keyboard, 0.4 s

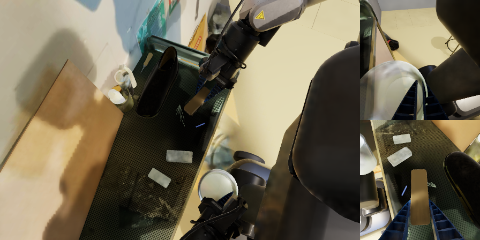R 71 681 300, -45 76 -48, -74 -1 67, 31. L 151 719 -2, 54 56 63, 78 -5 -63, 8. Camera 777, 0 95 31, 100 0 0

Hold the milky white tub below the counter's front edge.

R> d12 f32 s20 e14 x31 L> d30 f60 w77 k1 e8 j4 x8
